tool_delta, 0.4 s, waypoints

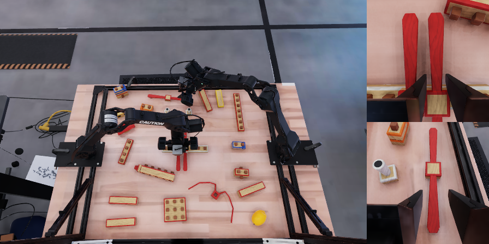R -17 963 606, -63 77 7, 11 0 99, 32. L -24 991 299, 1 94 -34, -100 1 0, 25. Camera 1024, 0 91 42, 100 0 0

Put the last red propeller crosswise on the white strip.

R500500500500500500501 L481514457503497487501
